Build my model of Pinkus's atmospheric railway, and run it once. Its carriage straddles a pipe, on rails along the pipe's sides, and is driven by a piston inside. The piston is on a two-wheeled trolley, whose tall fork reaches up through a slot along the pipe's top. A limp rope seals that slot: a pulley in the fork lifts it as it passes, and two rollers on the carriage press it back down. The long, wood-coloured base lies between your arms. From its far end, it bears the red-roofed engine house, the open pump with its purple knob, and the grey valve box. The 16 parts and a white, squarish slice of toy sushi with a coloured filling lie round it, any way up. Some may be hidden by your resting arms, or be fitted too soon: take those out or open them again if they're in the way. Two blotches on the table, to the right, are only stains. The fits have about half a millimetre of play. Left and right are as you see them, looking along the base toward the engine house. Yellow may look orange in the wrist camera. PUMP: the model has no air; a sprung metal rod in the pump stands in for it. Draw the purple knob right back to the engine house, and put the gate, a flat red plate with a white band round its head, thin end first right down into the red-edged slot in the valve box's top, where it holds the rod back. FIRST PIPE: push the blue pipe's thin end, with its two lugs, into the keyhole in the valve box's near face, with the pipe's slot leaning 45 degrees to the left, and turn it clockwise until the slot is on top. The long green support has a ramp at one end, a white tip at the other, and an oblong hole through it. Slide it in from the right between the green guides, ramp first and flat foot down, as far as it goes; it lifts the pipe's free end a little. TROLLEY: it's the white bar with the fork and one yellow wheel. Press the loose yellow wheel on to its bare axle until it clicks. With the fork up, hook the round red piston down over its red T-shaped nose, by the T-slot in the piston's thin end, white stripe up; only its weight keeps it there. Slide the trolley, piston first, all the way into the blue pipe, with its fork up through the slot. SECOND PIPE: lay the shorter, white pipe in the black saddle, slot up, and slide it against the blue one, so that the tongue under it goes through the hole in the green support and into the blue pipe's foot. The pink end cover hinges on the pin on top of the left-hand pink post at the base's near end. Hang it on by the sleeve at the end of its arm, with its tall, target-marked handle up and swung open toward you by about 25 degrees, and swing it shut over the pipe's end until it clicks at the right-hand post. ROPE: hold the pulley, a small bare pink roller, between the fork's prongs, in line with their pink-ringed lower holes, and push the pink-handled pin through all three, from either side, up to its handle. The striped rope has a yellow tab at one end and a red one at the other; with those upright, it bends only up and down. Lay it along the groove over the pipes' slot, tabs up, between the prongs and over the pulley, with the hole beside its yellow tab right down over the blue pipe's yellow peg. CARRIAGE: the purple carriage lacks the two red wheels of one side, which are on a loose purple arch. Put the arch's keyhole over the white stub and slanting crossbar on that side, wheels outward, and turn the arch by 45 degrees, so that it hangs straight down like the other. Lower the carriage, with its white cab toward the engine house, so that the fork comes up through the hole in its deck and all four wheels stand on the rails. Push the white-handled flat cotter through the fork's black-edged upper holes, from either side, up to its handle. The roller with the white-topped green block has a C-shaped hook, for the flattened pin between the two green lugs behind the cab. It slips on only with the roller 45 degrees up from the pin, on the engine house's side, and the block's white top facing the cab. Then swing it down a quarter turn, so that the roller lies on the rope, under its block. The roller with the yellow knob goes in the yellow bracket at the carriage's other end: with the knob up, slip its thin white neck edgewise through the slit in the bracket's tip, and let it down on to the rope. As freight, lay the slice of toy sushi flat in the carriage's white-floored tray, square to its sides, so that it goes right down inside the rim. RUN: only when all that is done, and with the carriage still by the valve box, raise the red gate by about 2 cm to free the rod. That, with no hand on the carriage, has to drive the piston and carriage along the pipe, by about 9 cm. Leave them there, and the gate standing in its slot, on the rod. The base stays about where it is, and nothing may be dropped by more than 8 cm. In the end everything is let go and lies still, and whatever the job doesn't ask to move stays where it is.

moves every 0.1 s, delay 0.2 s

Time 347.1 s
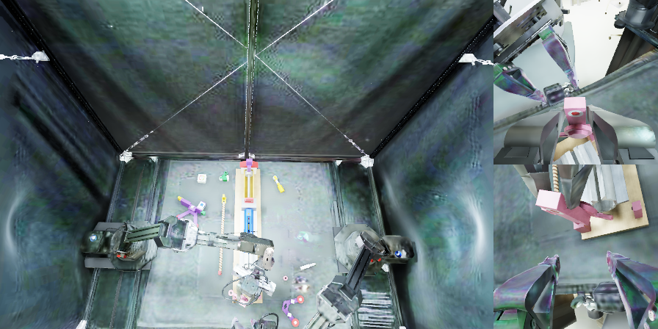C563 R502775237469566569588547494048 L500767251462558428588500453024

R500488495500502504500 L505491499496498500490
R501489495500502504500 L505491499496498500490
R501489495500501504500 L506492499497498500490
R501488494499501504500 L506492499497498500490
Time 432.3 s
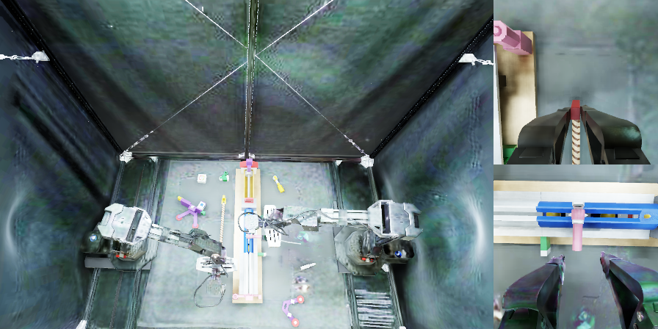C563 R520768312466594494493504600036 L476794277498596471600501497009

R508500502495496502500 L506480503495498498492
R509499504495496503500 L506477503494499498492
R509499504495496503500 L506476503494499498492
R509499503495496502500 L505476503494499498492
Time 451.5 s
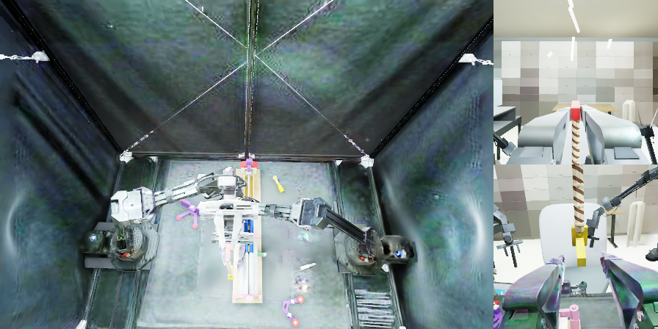C563 R491748279499482402400500501036 L491665278499467406600500499009

R500502493
R500501492
R500501493
R500501493
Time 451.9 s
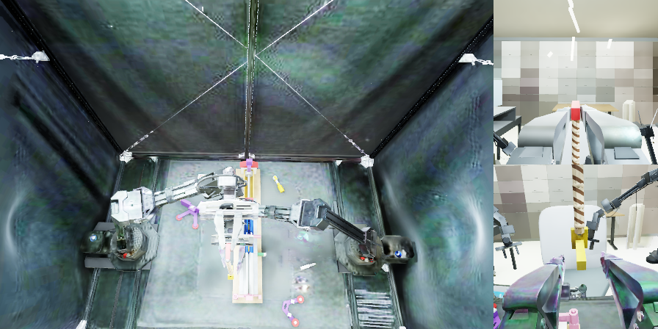C563 R491748277499480402400499501036 L491665278499467406600500499009

R500500494
R501499493
R501498493
R501499494
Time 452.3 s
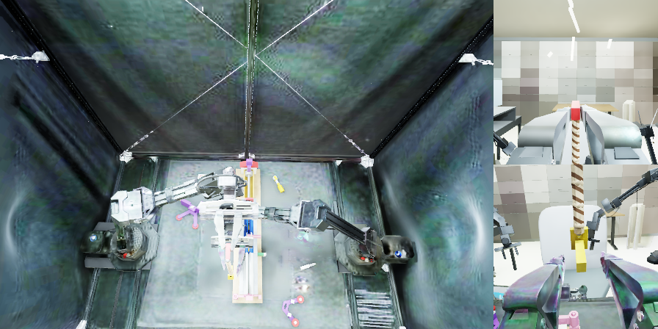C563 R491748275499480402400500501036 L491665278499467406600500499009

R500500496
R500500497
hold
hold
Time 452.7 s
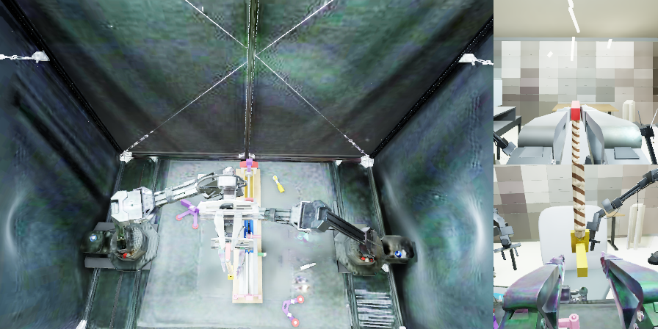C563 R491748274499480402400500501036 L491665278499467406600500499009

hold
hold
hold
hold
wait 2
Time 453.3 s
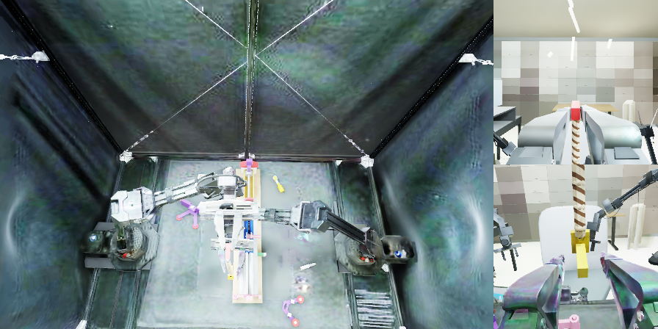C563 R491748273499480402400500501036 L491665278499467406600500499009

R500499501499500500464
R500500501500500500464
R500500500500499500478
R500501500500499500492
R501500500500499500492
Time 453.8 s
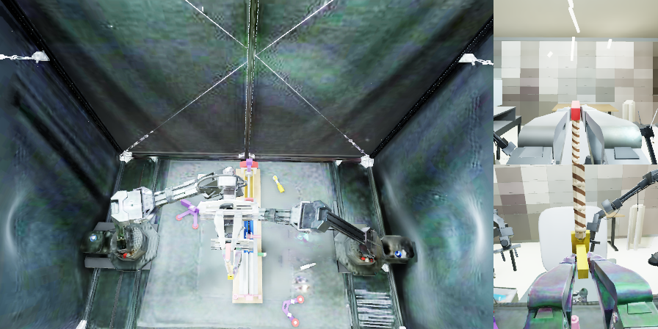C563 R491748273499480402400500501009 L491665278499467406600500499010

R500501500500500500492
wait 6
R501502506503500500492 L501503497503500500492
R502505512507500500492 L502505495505500500492
R502505516509500500492 L502507494507500500492
R501504520510501500492 L503507494507500500492
R501502518509501500492 L502506494506501500492
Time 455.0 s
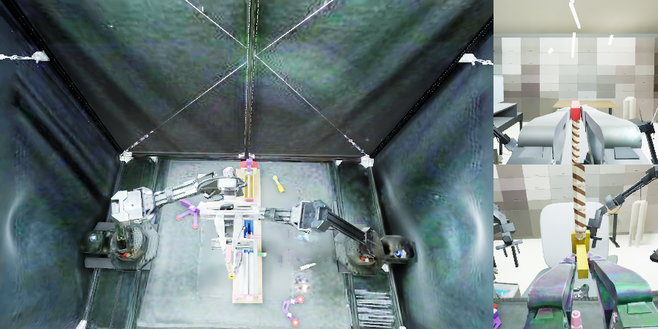C563 R492749274500484401400500500009 L491666278500471404600500500010

R501503518510501500492 L502507493507501500492
R501502518510501500492 L502509492508501500492
R501502520511501500492 L503510491508501500492
R501502520511501500492 L503510491508501500492
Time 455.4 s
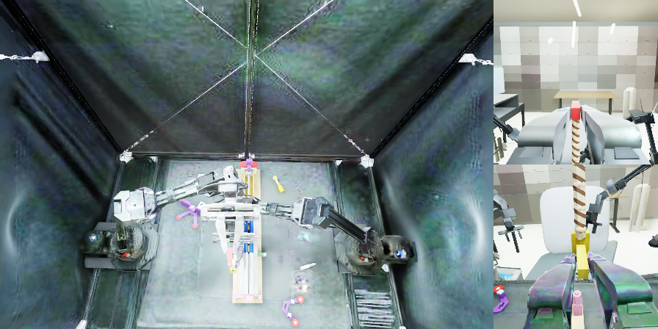C563 R493751280500494400400500500009 L492668276500479402600500500010

R501500517509501501492 L503509492507501500492
R501500517509501500492 L503511492507501500492
R501500517510501500492 L504512492507500500492
R502500519511502500492 L503513491508501500492
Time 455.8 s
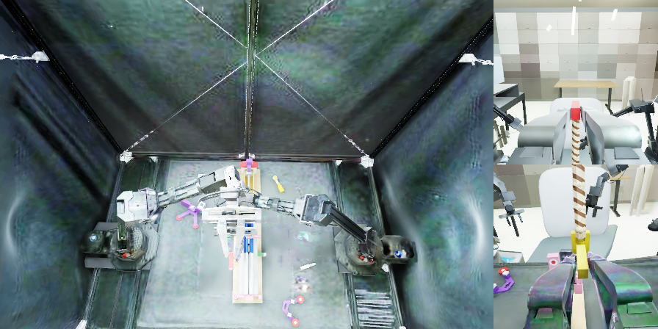C563 R494753285501506400400500499009 L493671274500488401600500500010

R502500520511502501492 L503514491509501500492
R501499516508501501492 L502511494507500500492
R500499517509501501492 L503512494507500501492
R501499517510501501492 L503512493508500500492
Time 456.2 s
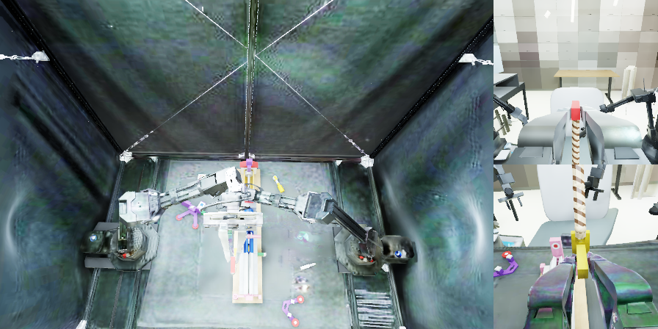C563 R495755290501517401400501499009 L493675272500497400600499500010

R502499520511502501492 L504514492509501500492
R501498522512502501492 L503514491509501501492
R501498522512502501492 L503515491509501500492
R502498522512502501492 L503515491509500500492
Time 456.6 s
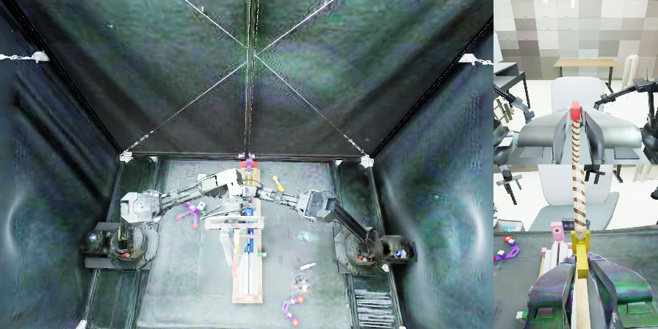C563 R496757295501528404400501499009 L494679271500506400600499500010

R502499521512501501492 L504516491510500501492
R502498520512501501492 L504514492509500500492
R502497521512502501492 L504516492509501501492
R502497521512502501492 L503517492510501500492
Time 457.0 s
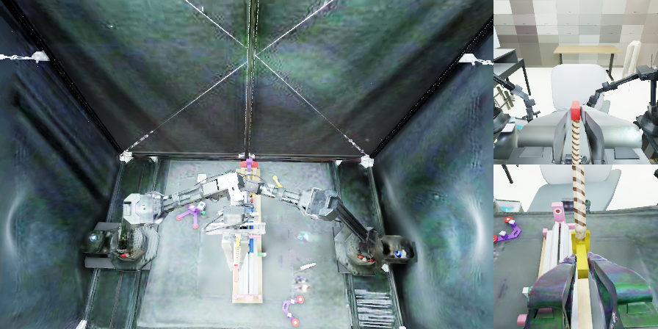C563 R497758300501541409400501499009 L495684268500517402600499500009

R502497522513502501492 L503518491510501500492
R502496519512502501492 L503515492509500500492
R502496518511501501492 L503515492509500501492
R501496519511501501492 L504516492509500501492
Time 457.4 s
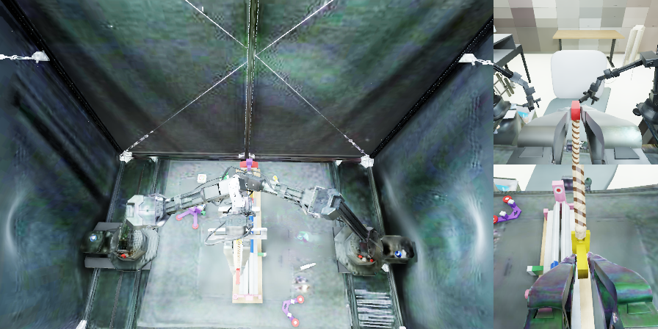C563 R498759306501553416400501499009 L496689266500528404600499500009

R502496521512502501492 L504518492509501501492
R502495520512502501492 L503516492509501500492
R502495519512502501492 L503517492509501500492
R502495518512502501492 L503517492509500500492
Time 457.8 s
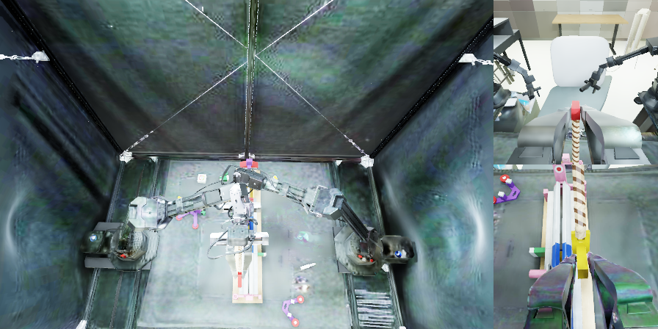C563 R499759311501564423400501499009 L498694265500539408600500500009

R502495518512502501492 L503518492509500500492
R502495517512502501492 L503518493509500500492
R502495517512502501492 L503519495509500501492
R502494516511501501492 L503518495509500501492
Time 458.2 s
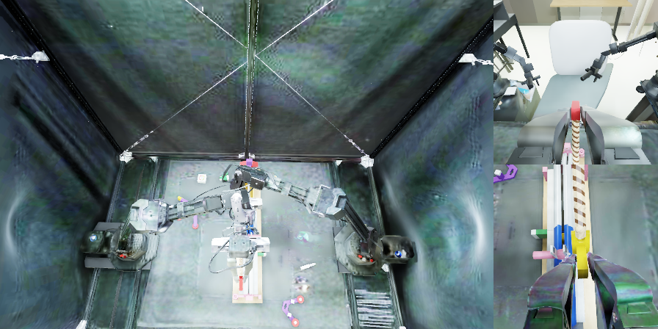C563 R500759316502574433400501499009 L498700263500548412600499500010

R502494515511501501492 L503519495509500501492
R502494514512501501492 L503519494509500500492
R501495510509501501492 L502514496507500500492
R501495510508501501492 L502514496507500501492
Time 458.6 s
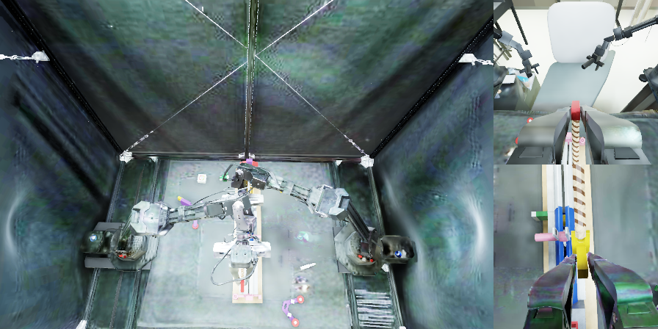C563 R501759321501582443400501500009 L499706262501557418600499500009

R501495511509501502492 L503516496507500501492
R502494512511501502492 L503518495508501501492
R502494512511501501492 L503519495508501500492
R503496509508501500492 L502514495507501500492
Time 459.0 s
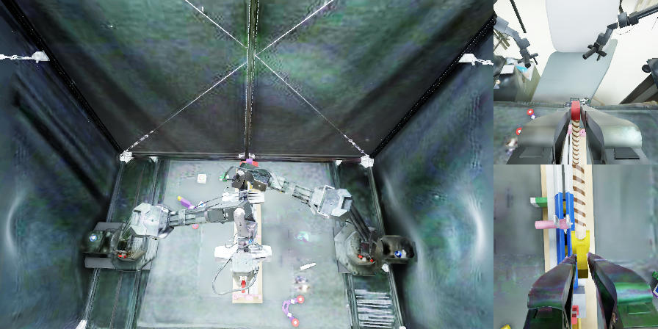C563 R501758324501588452400501500009 L500711261500564423600500500009

R503497508508501500492 L502515496507500500492
R503497509509501500492 L502516496507500500492
R504497509510501500492 L502518495508500500492
R504497510510502500492 L502518496508501500492
